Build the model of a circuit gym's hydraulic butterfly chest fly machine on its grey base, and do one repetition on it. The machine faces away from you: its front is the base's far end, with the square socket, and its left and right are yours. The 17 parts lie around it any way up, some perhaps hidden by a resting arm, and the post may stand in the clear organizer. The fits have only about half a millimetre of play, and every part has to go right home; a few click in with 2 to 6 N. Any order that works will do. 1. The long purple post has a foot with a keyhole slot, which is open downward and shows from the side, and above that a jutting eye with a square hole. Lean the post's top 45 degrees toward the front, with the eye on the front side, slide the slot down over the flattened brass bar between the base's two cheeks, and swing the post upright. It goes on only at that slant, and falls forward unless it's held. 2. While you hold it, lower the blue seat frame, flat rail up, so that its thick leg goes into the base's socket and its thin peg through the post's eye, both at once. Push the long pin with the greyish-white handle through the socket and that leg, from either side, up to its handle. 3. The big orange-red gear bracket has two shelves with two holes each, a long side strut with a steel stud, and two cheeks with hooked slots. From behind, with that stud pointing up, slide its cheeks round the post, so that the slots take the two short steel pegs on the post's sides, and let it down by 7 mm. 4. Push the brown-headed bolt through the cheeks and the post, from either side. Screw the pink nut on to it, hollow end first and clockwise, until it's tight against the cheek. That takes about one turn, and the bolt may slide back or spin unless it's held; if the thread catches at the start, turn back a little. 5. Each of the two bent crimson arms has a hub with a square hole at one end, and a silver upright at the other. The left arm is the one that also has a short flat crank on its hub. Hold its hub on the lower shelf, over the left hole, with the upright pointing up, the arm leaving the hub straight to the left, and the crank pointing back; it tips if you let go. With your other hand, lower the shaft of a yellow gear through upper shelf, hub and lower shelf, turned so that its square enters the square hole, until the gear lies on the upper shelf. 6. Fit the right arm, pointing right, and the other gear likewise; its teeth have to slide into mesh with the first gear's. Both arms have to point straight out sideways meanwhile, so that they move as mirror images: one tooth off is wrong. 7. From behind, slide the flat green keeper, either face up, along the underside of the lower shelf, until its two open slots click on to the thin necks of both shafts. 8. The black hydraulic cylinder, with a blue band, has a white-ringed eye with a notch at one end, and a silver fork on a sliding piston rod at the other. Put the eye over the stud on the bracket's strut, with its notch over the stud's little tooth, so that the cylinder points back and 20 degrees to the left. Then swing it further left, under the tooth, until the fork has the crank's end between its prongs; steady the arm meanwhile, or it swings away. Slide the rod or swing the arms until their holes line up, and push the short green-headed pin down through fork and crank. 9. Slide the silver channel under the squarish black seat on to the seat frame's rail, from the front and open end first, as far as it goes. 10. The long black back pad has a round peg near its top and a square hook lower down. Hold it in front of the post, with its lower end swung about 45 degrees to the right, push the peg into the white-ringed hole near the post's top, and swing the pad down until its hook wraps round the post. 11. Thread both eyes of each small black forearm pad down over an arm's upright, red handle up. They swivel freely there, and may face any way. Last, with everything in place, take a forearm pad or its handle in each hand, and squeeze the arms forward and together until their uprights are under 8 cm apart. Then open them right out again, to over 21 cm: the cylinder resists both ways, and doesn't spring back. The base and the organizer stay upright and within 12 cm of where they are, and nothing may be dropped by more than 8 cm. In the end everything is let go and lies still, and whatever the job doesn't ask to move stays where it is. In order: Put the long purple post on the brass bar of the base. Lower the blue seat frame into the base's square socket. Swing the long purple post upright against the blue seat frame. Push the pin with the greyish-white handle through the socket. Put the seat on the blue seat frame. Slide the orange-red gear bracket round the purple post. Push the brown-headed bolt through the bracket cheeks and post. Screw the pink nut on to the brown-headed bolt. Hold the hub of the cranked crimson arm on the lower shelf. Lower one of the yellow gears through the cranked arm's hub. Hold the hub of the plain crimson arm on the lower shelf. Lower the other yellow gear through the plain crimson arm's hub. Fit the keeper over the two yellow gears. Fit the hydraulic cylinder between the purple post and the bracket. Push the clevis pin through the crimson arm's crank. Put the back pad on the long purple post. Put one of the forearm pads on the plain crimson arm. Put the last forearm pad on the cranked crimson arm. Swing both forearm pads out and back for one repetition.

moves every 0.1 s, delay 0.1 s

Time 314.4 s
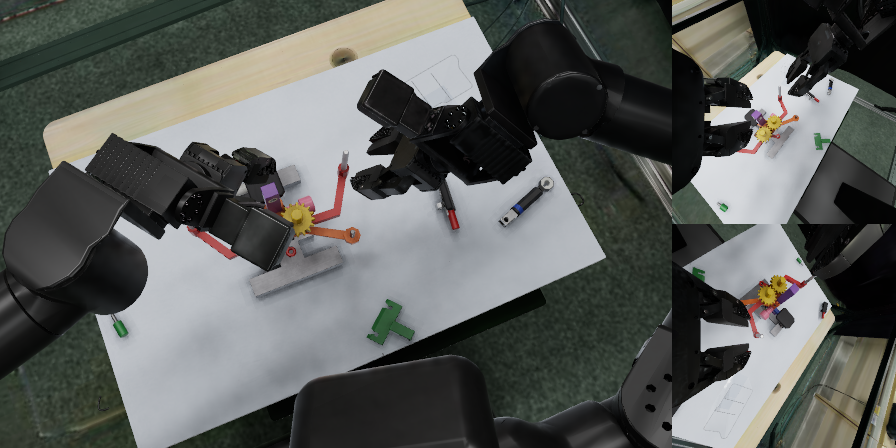C573 R507717339451584523541499591033e611664313 L473698321529591529456540420026e400646237

L468499496514502490500
L467504496514502491500
L467507495514502491500
L466513496514501491500
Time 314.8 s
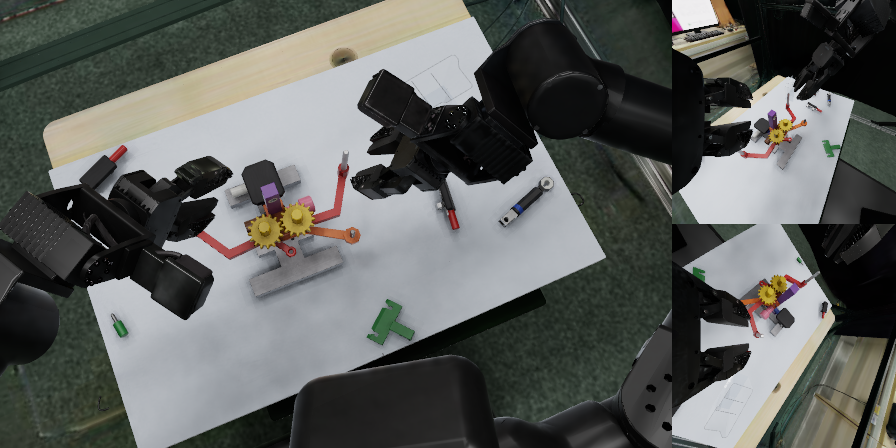C573 R507717339452584523541499591033e611664313 L460696320545575549460566436026e392654213

L466519496514501491500
Re501494500 L469525494513501491500
Re501494500 L469529494513501492500
L481522495506500496500
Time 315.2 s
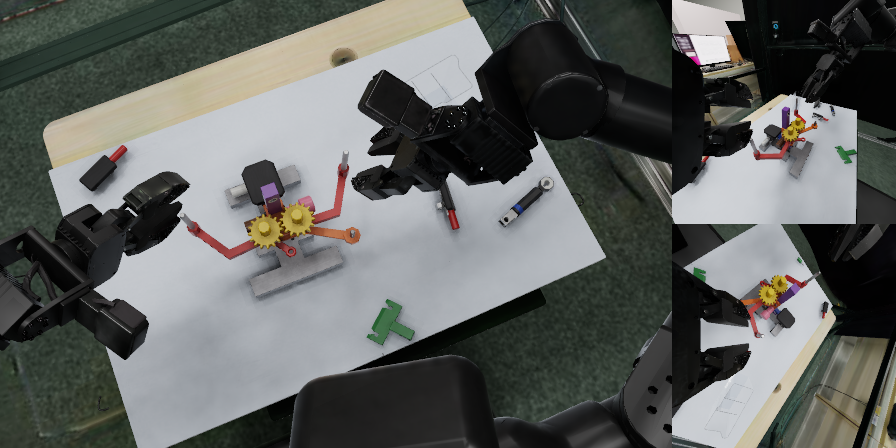C573 R507717339452585523541499591033e611663313 L447701320555555563469584455026e392659199

L484525495506500496500
L484526497512501493500
L482530494506500495500
L488530495506500496500
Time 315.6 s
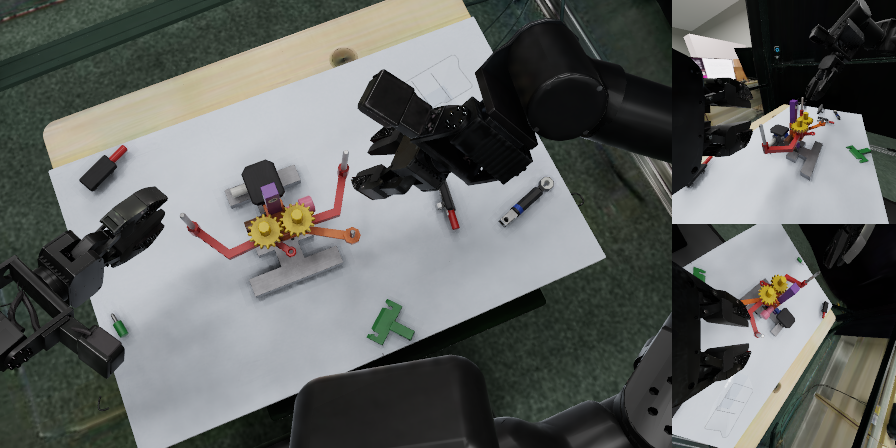C573 R507717339452585523541499591033e611663313 L440709319559541570475591468026e392662196

L489531498510501494500
L490537494507501495500
L493537495507500496500e502519507
L495537497509500495500e503523510
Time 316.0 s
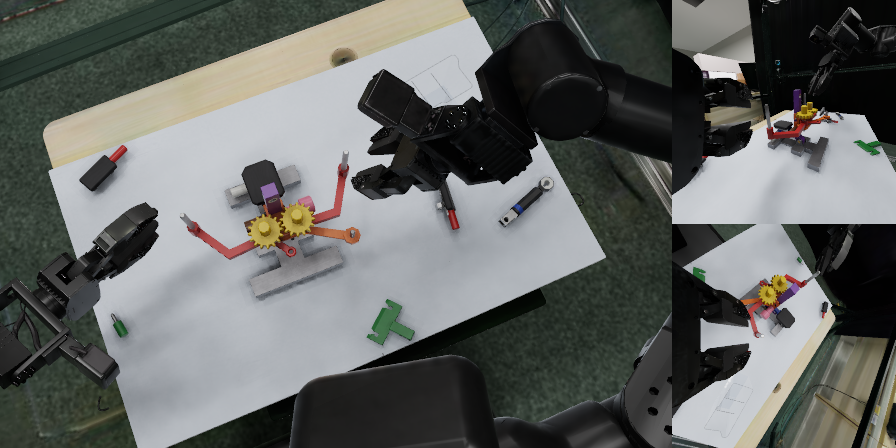C573 R507717339452585523541499591033e611663313 L436719318562528574481596480026e392665197

L497534497506500495500
R505507488500500500519 L498522497502500498500
R509513475500500499519 L499511498501500499500
R512518467499500499514 L499508499501500499500
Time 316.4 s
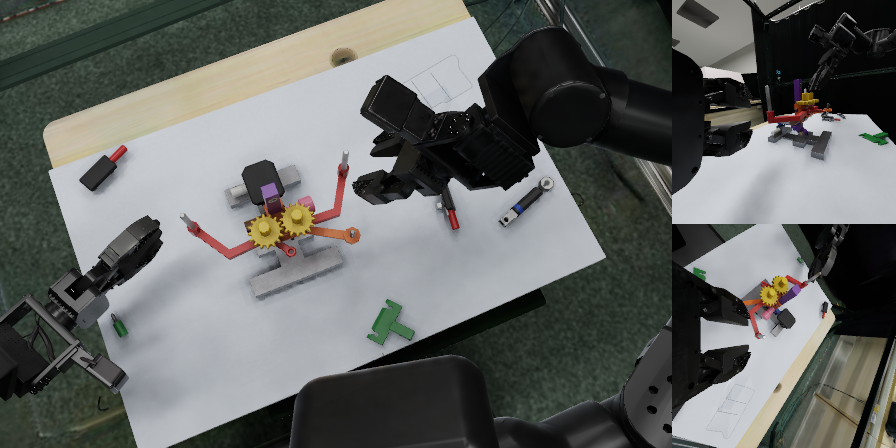C573 R509719336452584524542498591042e613663311 L434729318563516576486599490026e393672201

R507512479499500500506 L500507499
R509512479499500498500 L501505498
R510514474499501497500 L501503498
R512518467497501496500 L501502498
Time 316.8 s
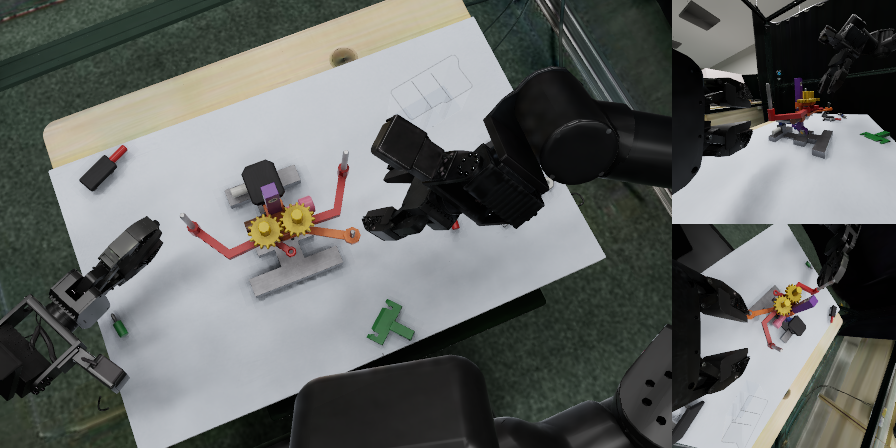C573 R512724327453585523542498591052e618664308 L434731318563515576487599491026e394673202

R508511479498500498500 L501502498
R508511480498500498500 L501502498
R511514475498501497500 L501502498
R512518467497501496500 L501502498
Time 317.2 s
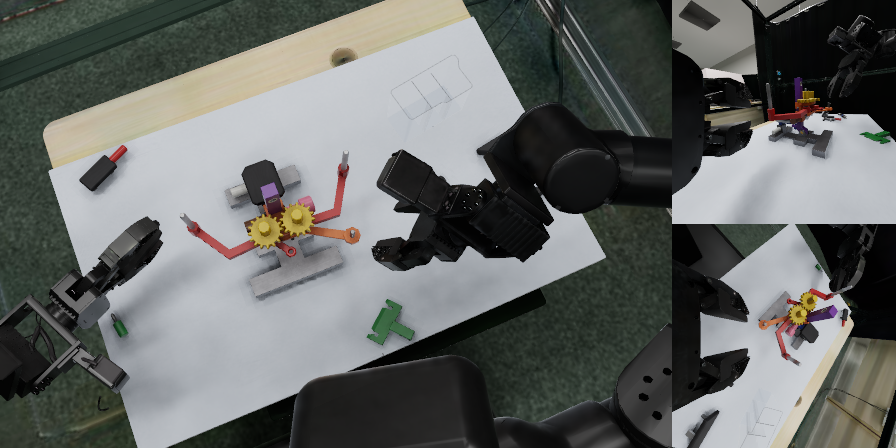C573 R516729317457588522543499590052e620665305 L434731318563515576487599491026e394673202

R508511479 L501502498
R508511478498500498500 L501501499
R511514474498501498500
R513518466497501497500
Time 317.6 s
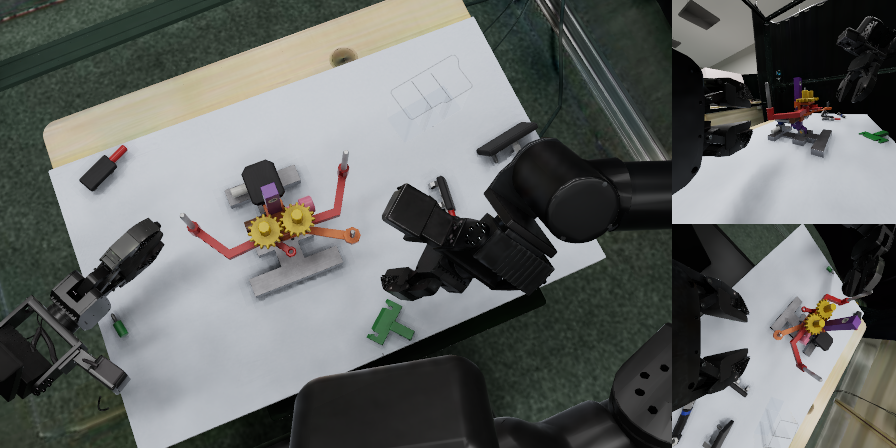C573 R520733309460589521545499589052e622666304 L434731318563516576487599491026e394673202

R508511479498501497500
R508511478498500497500
R510514474498501497500
R512516468497501497500
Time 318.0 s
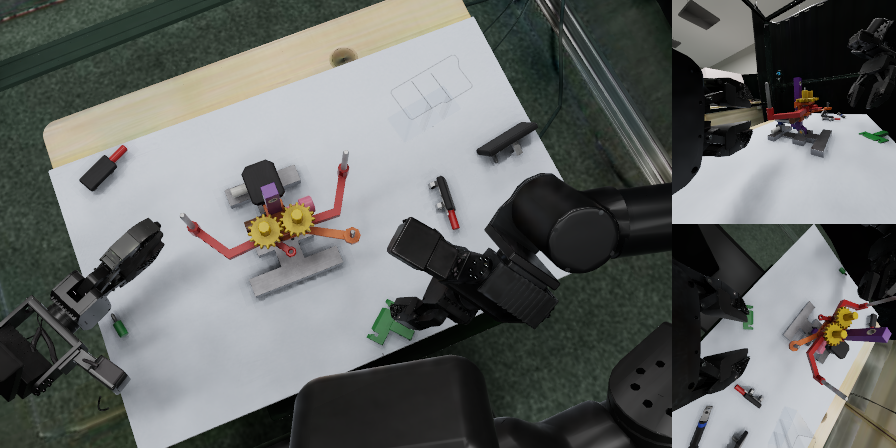C573 R524739298464591519546499589052e624668302 L434731318563516576487599491026e394673202

R508511479
R507509482
R507509484
R507508482
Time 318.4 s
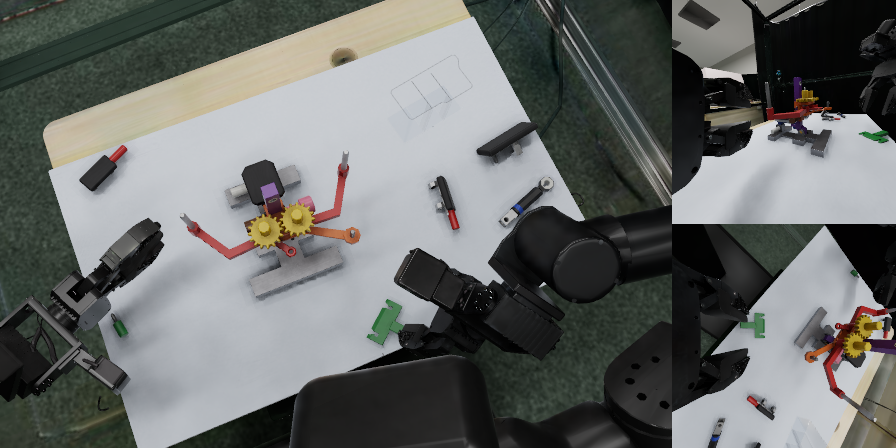C573 R527743291466592519547500588052e625670300 L434731318563516576487599491026e394673202

R506506486
R504506489
R504505491
R503504492499500499500
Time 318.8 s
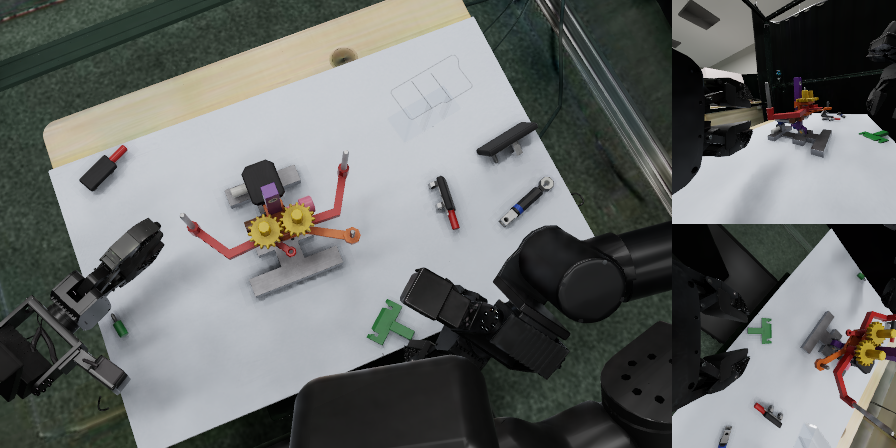C573 R529746285466592518547500588052e627671298 L434731318563516576487599491026e394673202

R503503493
R501502496
R502502496
R502503495
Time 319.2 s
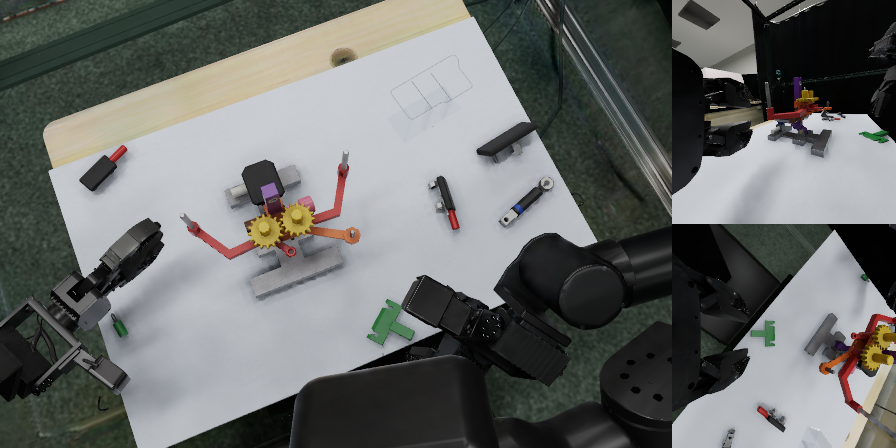C573 R530747283467593518547500588052e627672297 L434731318563516576487599491026e394673202

R503503494
R502502496
R501501498
hold
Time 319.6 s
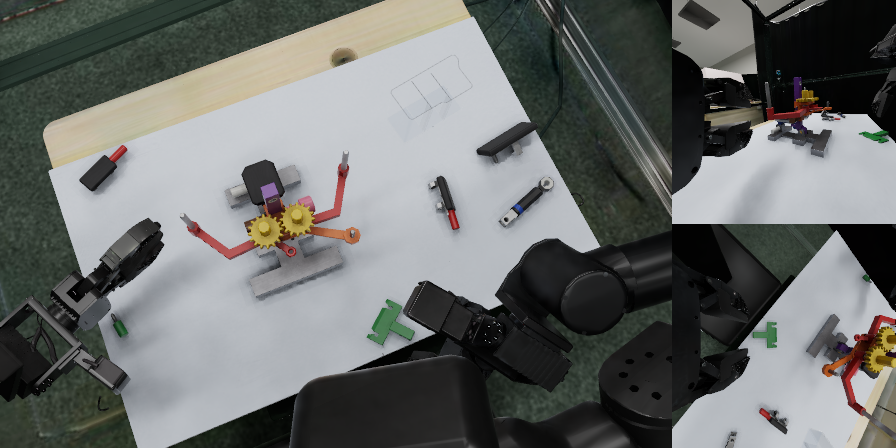C573 R531748282467593518547500588052e627672297 L434731318563516576487599491026e394673202

hold
hold
R498509501499500499478
R495515502499500499478
R496517503500501499483
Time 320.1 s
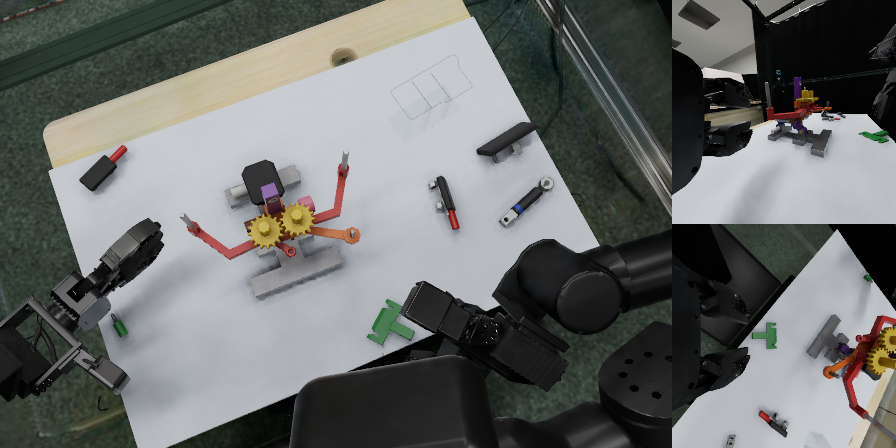C573 R530750282467593517547500588042e626673297 L434731318563516576487599491026e394673202

R498514502500501500494
R499509501
R500507501
R498507501
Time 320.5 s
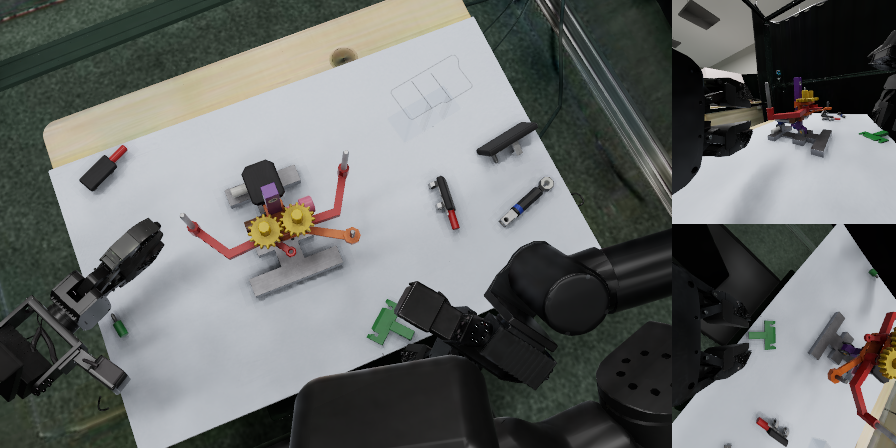C573 R529754283467593518547500588031e625677298 L434731318563516576487599491026e394673202

R498507501
R499505501
R500505501
R499506501
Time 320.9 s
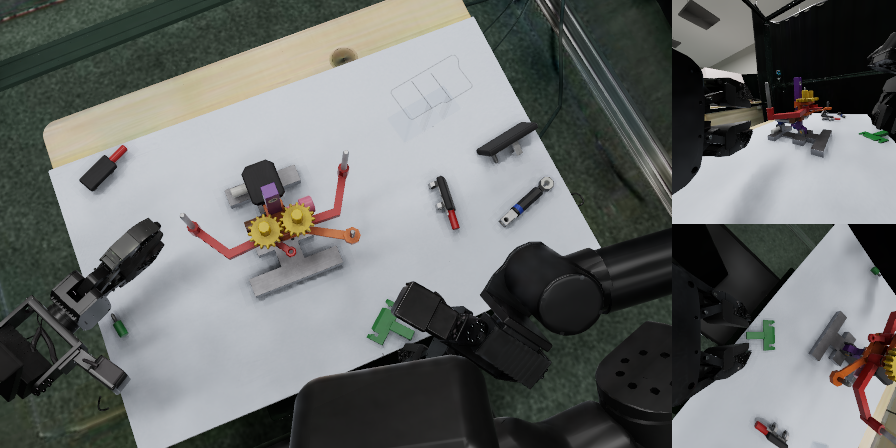C573 R528756283467593518548500588031e624678298 L434731318563516576487599491026e394673202

R499506501
R499505501
R499503500499500499470
R500502500499500499470
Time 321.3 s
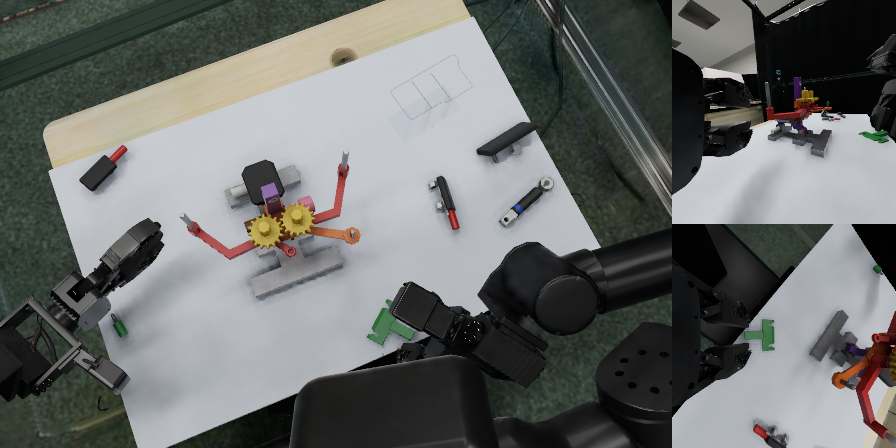C573 R527758283467593517548501588026e623679298 L434731318563516576487599491026e394673202

R500501502500500500480
R501501502501500500486
R501501502501500500486
R501501500500500500486
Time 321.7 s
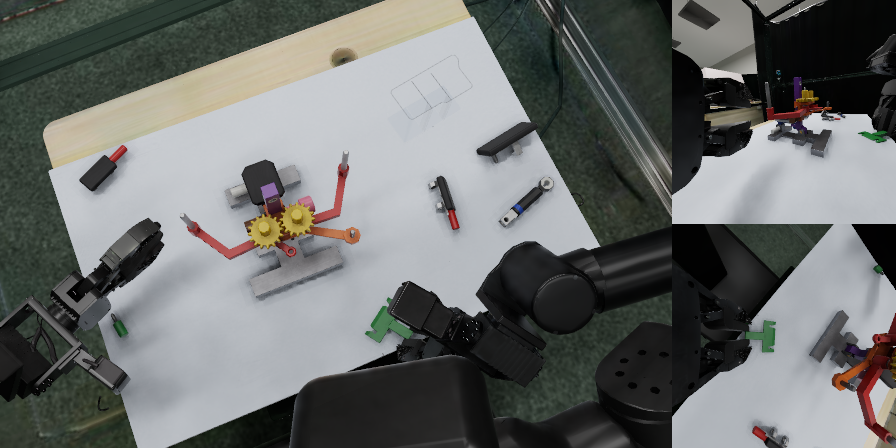C573 R527758283467593517547501588016e623679298 L434731318563516576487599491026e394673202

hold
hold
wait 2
R501483500
R501465500
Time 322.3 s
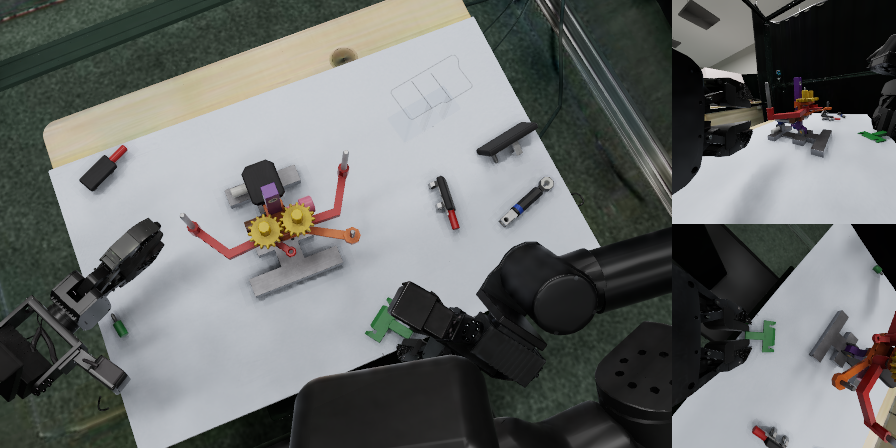C573 R528758283468593516548501588016e623678298 L434731318563516576487599491026e394673202

R492466506498503506490
R487477507495507512490
R484481507493511512490
R480480505492511511490
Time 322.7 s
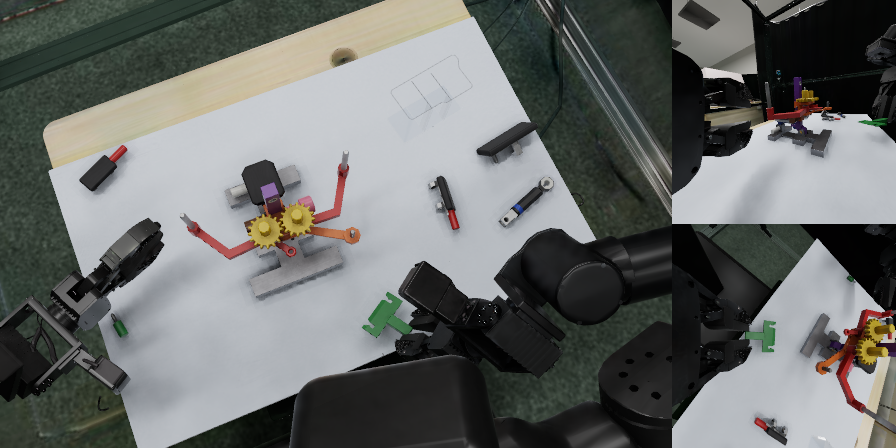C573 R524746283459591512553512584016e627671297 L434731318563516576487599491026e394673202

R473482507492511508490
R469484509493511504490
R471487510496509503490
R471490512499509500490
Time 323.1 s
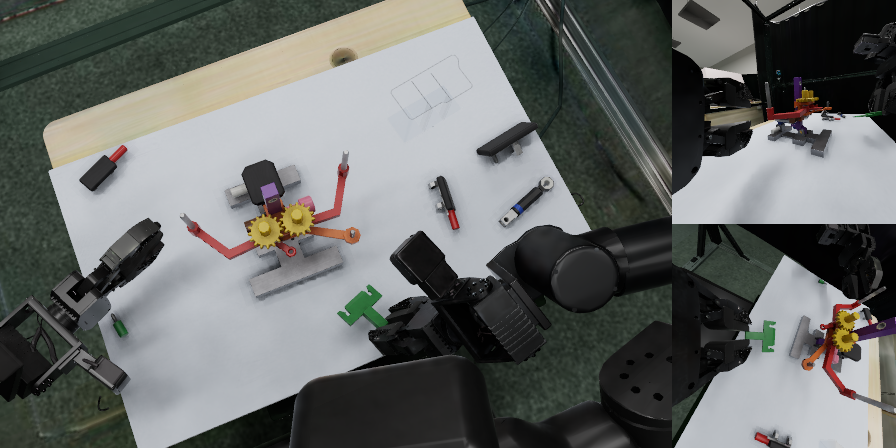C573 R514740285453588509564527572016e624674299 L434731318563516576487599491026e394673202

R468493512500511497490
R467493511501510497490
R469497510504511495490
R467499513507513494490
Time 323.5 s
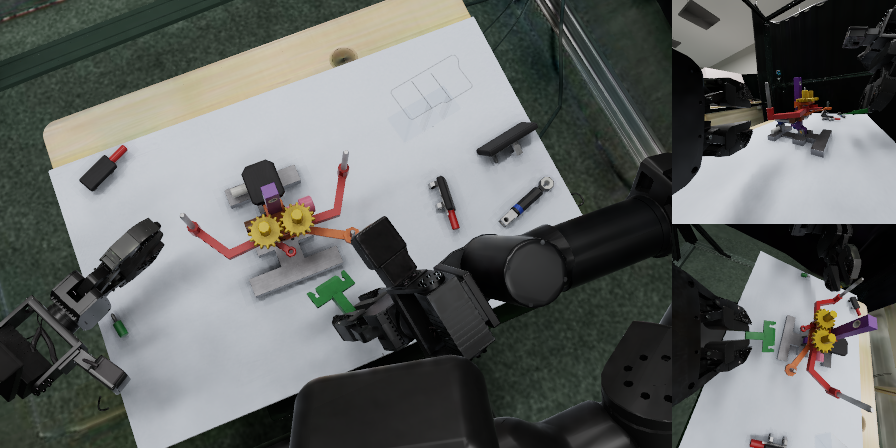C573 R502737290459590517576523561016e606683309 L434731318563516576487599491026e394673202

R470502509508513494490e428471540
R477504511510512494490e418427547
R491504512509507495490e443437531
R495506515511507495490e440444514
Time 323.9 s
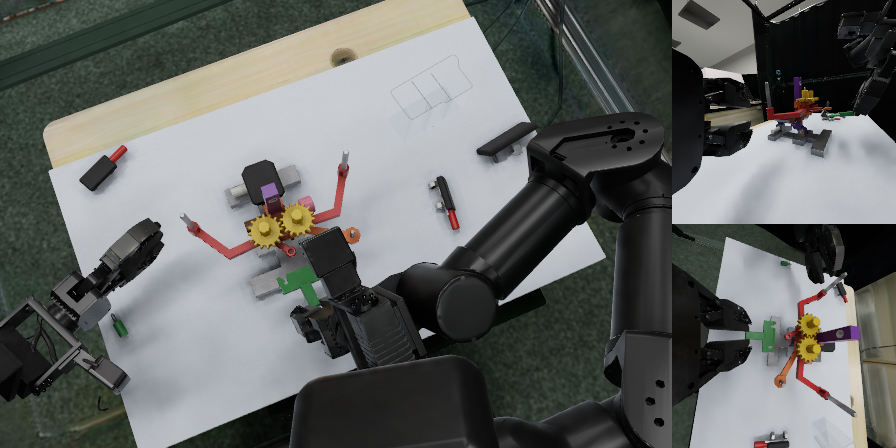C573 R490738292470590532587512548016e578675321 L434731318563516576487599491026e394673202

R491507512511509496490
R493503510510506496490
R497501511505503498490e474473497
R496498512
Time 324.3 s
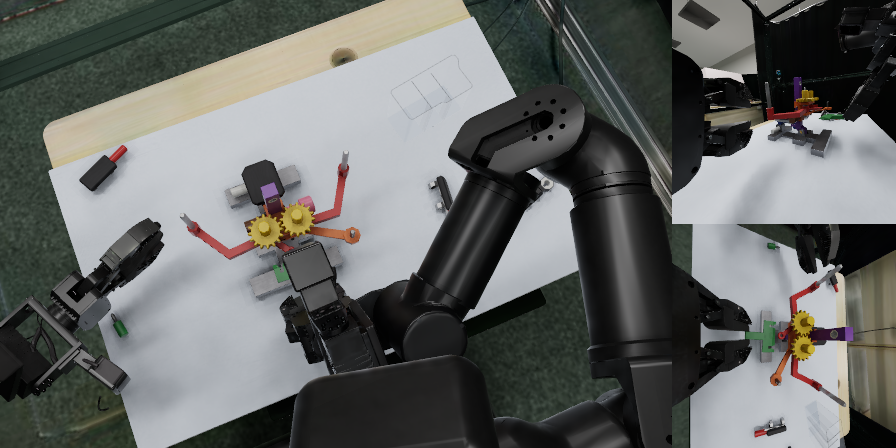C573 R488740295478587544591503540016e557659323 L434731318563516576487599491026e394673202

R496497511
R497497508e496481499
R496496507e493476498
R496495508
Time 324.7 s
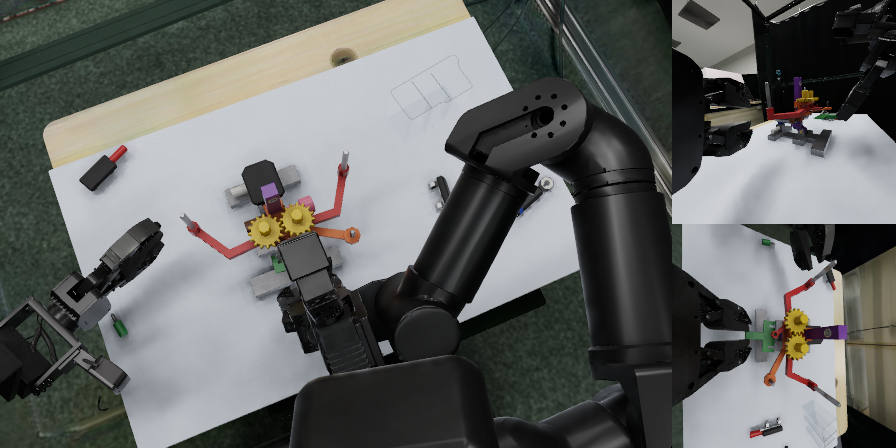C573 R487740299478586545592502540016e555653323 L434731318563516576487599491026e394673202

R497497507
R498498505
R498498503e493484497
R498498503e492481496
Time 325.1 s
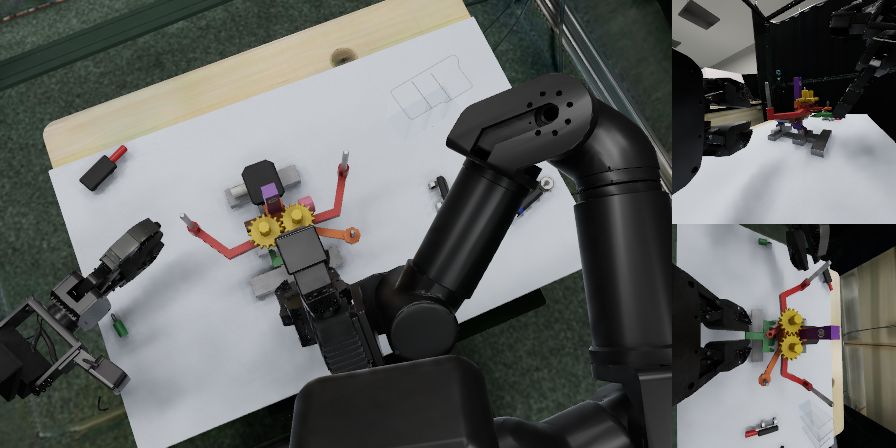C573 R486739301478586545592502540016e554649323 L434731318563516576487599491026e394673202

R498497503
hold
hold
hold
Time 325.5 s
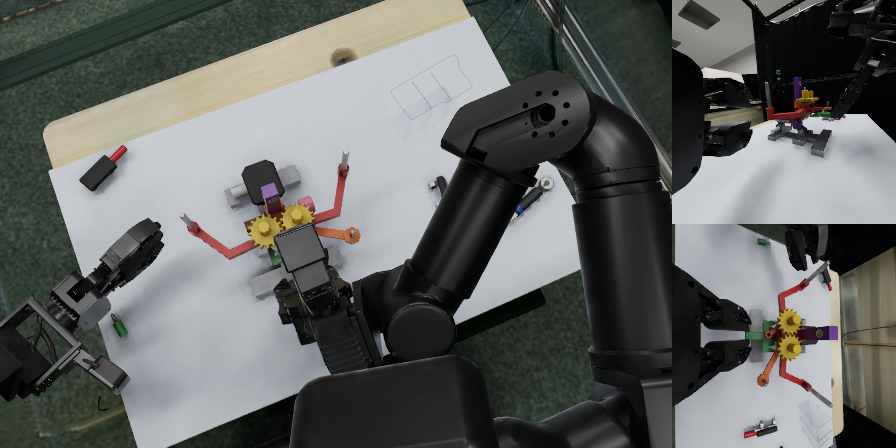C573 R486739301478586546592502540016e552645322 L434731318563516576487599491026e394673202

hold
R499500502501497500490
R498502503502495500490
R498501505501497499490
R498500507
R496497507
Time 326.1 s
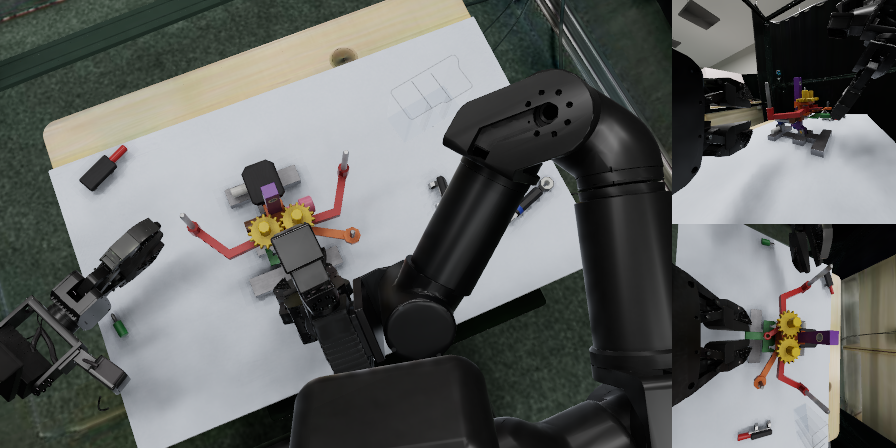C573 R485740302477586546590501544016e553644322 L434731318563516576487599491026e394673202

R497496505e499491498
R497497505e499491498
R497498507
R498500506
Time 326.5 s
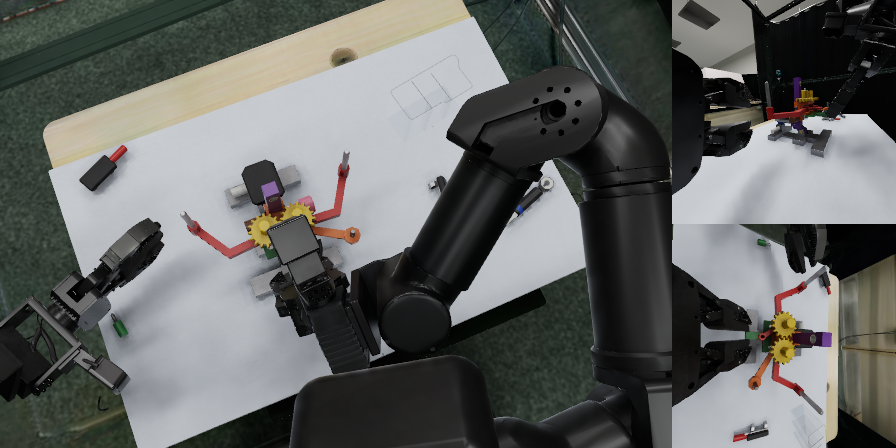C573 R484739304476586546590501544016e553642321 L434731318563516576487599491026e394673202

R498499505
R498499505
R498499505
R498499504
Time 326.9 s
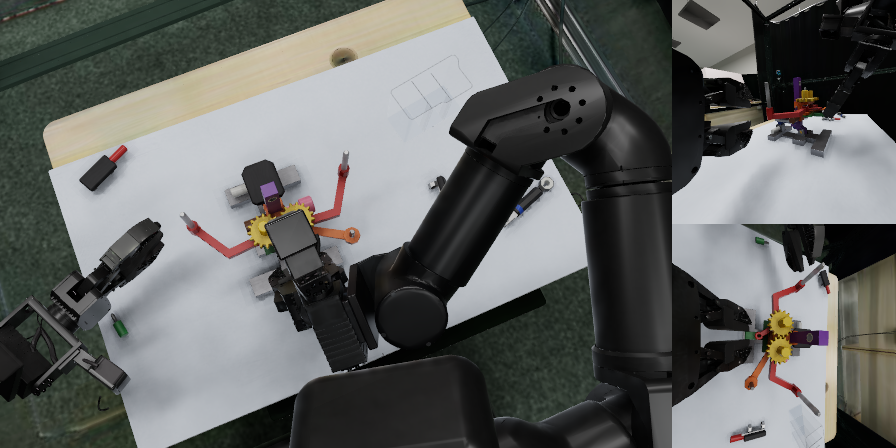C573 R483739306477586546590501544016e554641321 L434731318563516576487599491026e394673202

R499499503
R499499503
R499499503
R499499502
R499499502
R499500502
R499500502
R499499502
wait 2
R498499503
R498499505498501500490
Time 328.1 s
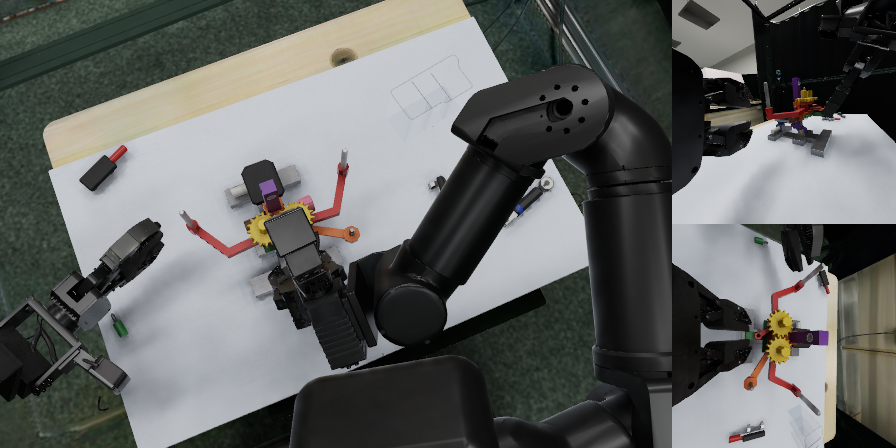C573 R483739307477586546590501544016e555641322 L434731318563516576487599491026e394673202

R497499505
R498499504
R498500503
R498500505
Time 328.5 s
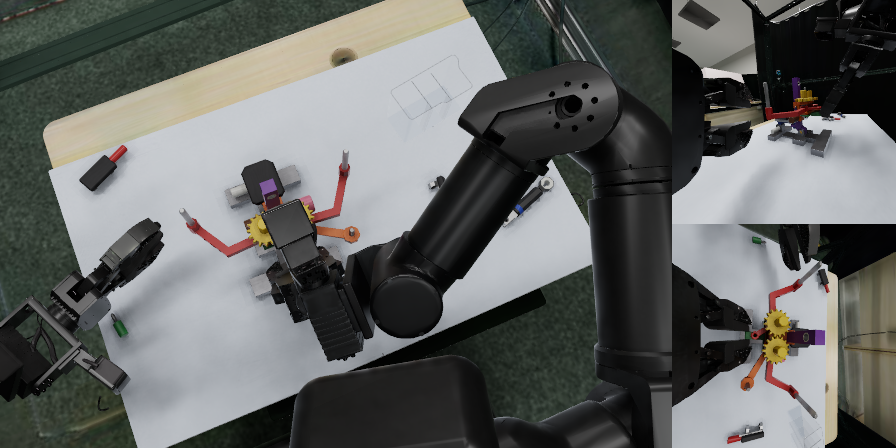C573 R483738308477587544590501544016e556641322 L434731318563516576487599491026e394673202

R498500504
R498499504
R498499504
R498499504
R498499504
R498499504
R498499504
R498499504
R498499504
R498499504
R498499504
R498499504
R498499504
R499499502500500501514
R500500500500500500511
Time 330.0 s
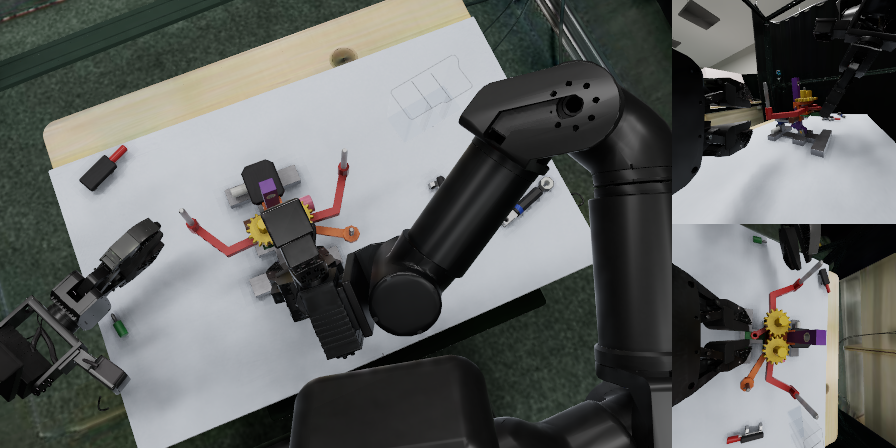C573 R483739308477587544590501544016e556641322 L434731318563516576487599491026e394673202

R500499500500500500508
R501499498
hold
R501500498
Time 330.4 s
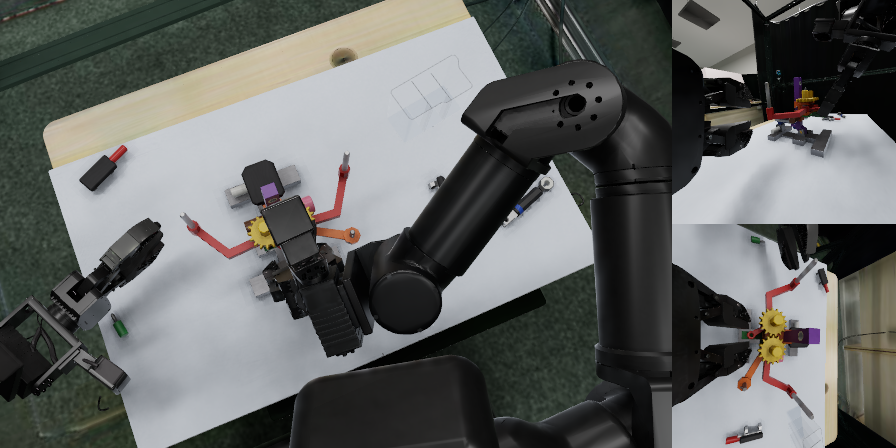C573 R482738309477587544590502544025e557641322 L434731318563516576487599491026e394673202

R501501498
R501500497
R500500497
R500501498
R501501498
R501500498
R501500498
R501501498
R501501498
R501501498
R501501498
R503492493
R505484489
R504478488
R504478489
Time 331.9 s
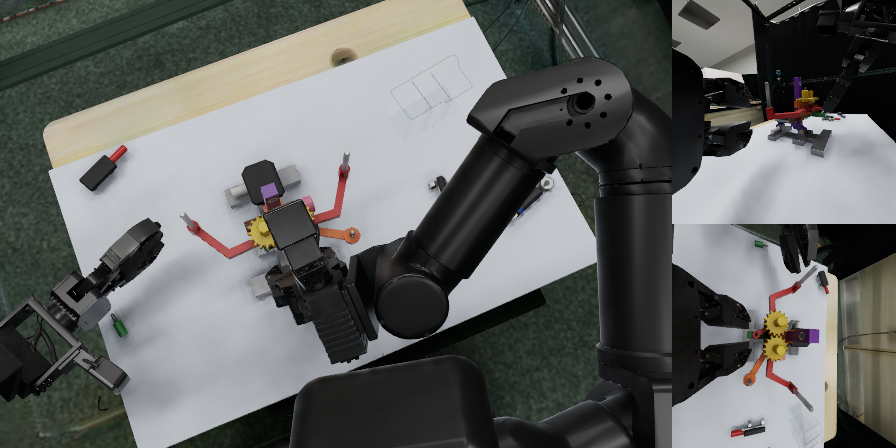C573 R484734306477587544590501544025e558639322 L434731318563516576487599491026e394673202

R515484495497507501529
R527491502494514502529e522494501
R533496504493515502522e528496501
R534497507495514501509
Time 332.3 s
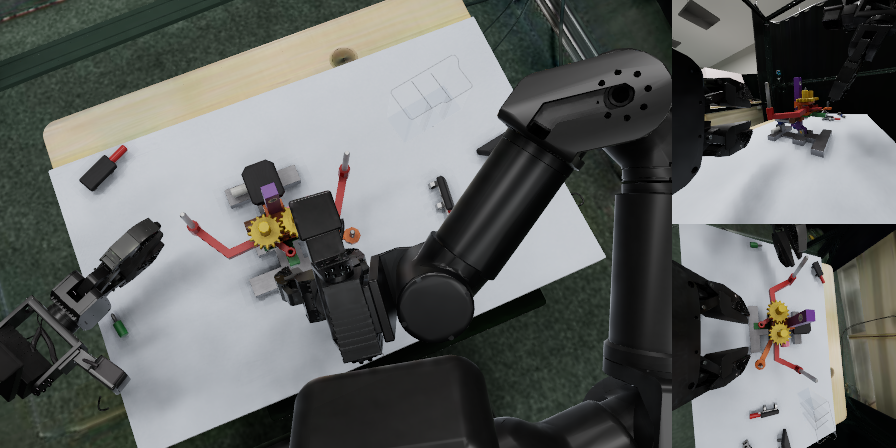C573 R492729305482589541595505531049e565636322 L434731318563516576487599491026e394673202

R524499504496509500500
R525501505496509500500
R531501508496512501500
R529502507496511501500
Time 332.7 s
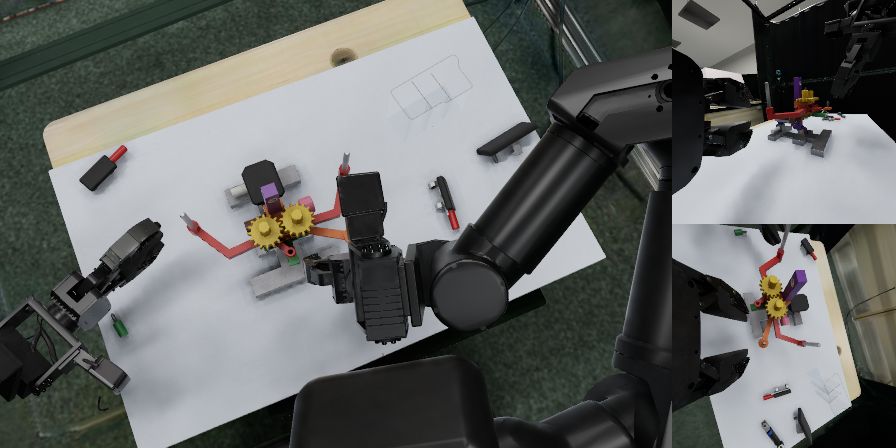C573 R504729308487591538599508515054e576637322 L434731318563516576487599491026e394673202

R529503507497510500500
R532503509497511500500
R531504509496511500500
R531505510496511500500
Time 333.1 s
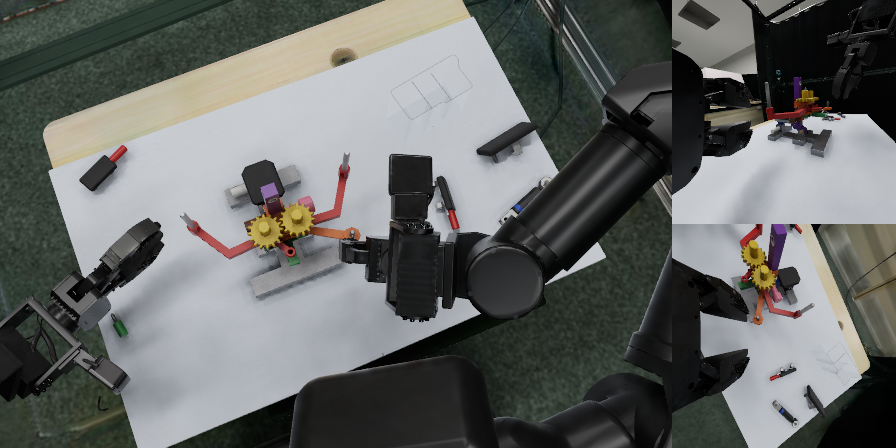C573 R515730312492593536600509501054e588639321 L434731318563516576487599491026e394673202

R533505510497511500500
R533506510497511500500
R533507510497511500500
R533507511497511499500
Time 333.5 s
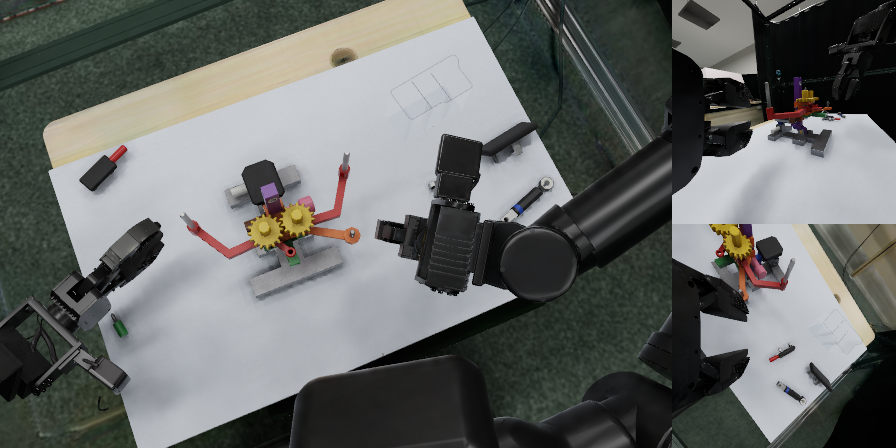C573 R530732317498595532598509482054e605642315 L434731318563516576487599491026e394673202

R533507511497512499500
R532508513498512500500
R533509513498512499500
R532510512498512499500
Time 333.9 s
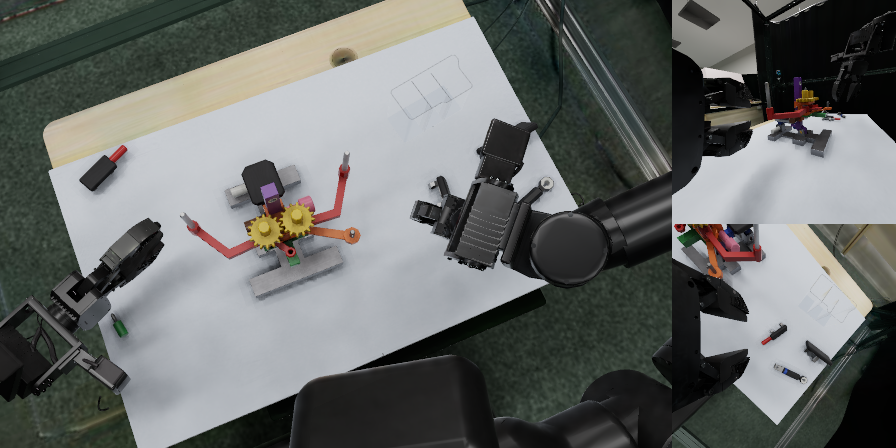C573 R543735322503596528593507465054e618646307 L434731318563516576487599491026e394673202

R531510513498512499500
R533511512498513499500
R529510512498512499500
R528511510498512499500
